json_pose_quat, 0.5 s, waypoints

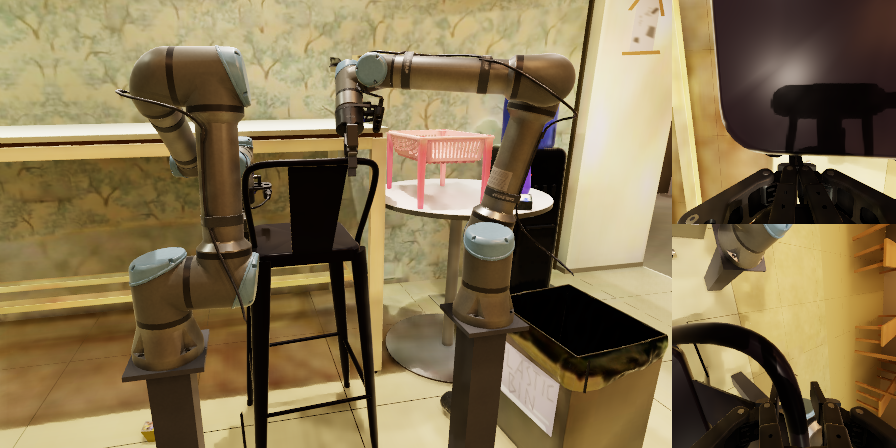R 147 -74 997, -61 9 -78, -77 13 62, 37. L 486 205 734, 7 -1 -100, -100 -1 -7, 0. Camera -903 191 1160, 94 -20 -28, -21 -98 -1
{"right": {"position": [0.147, -0.074, 0.997], "rotation": [0.215, 0.610, -0.721, -0.248], "gripper": 0.037}, "left": {"position": [0.486, 0.205, 0.734], "rotation": [0.023, -0.712, 0.702, -0.027], "gripper": 0.000}}

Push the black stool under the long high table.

{"right": {"position": [0.164, -0.092, 1.016], "rotation": [0.210, 0.608, -0.723, -0.251], "gripper": 0.036}, "left": {"position": [0.478, 0.227, 0.783], "rotation": [0.003, -0.708, 0.705, -0.041], "gripper": 0.015}}
